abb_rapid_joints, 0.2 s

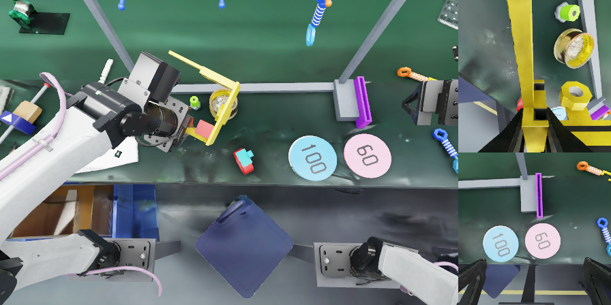R joints -13 76 90 -78 -7 -11, 281 -351 294, 45 3 -89, 0 -100 -3, 90. L joints -31 86 69 -50 7 -92, 286 113 162, 26 -30 -92, 82 -44 38, 16. Camera 55 3 715, 30 2 -95, 2 -100 -2
T_ROB_R: MoveAbsJ [-12.8,75.7,89.9,-78.2,-7.1,-10.6], vmax, fine, tool0;
T_ROB_R: g_MoveTo 89.6;
T_ROB_L: MoveAbsJ [-31.2,86.5,69.0,-50.1,7.4,-92.5], vmax, fine, tool0;
T_ROB_L: g_MoveTo 16.0;

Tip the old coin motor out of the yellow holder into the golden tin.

T_ROB_L: MoveAbsJ [-38.0,72.2,54.1,-41.4,-13.6,-79.6], vmax, fine, tool0;
T_ROB_L: g_MoveTo 0.0;
